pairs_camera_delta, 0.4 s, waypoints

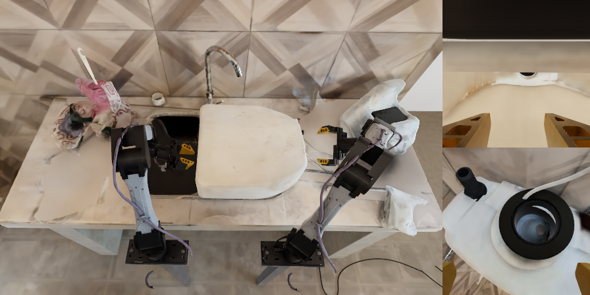R 385 -5 1027, -69 1 72, -4 100 -6, 93. L -120 41 1055, 95 19 26, 2 -84 55, 41. Camera 979, 0 -54 -84

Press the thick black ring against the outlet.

R: position x=+6 y=+3 z=+3 rotation rx=-0.5 ry=+0.9 rz=-0.6 grip=+1 | L: position x=-10 y=+12 z=+6 rotation rx=-1.7 ry=-2.1 rz=+1.8 grip=+1
